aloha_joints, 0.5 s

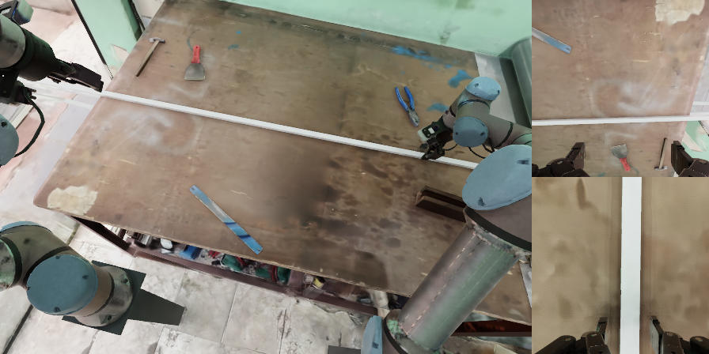R joints 78 -52 84 -121 -90 -103, 706 -450 31, 0 0 -100, -100 -3 0, 45. L joints 71 -127 112 -103 -80 -15, 374 490 412, 48 2 -88, 0 100 2, 87. Camera -3 21 874, 48 7 -88, 23 -97 5
[1.242, -2.209, 1.963, -1.790, -1.403, -0.268, 1.00, 1.354, -0.914, 1.462, -2.117, -1.578, -1.805, 0.52]

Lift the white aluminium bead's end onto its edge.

[1.242, -2.209, 1.963, -1.790, -1.403, -0.268, 1.00, 1.354, -0.894, 1.474, -2.148, -1.578, -1.806, 0.51]
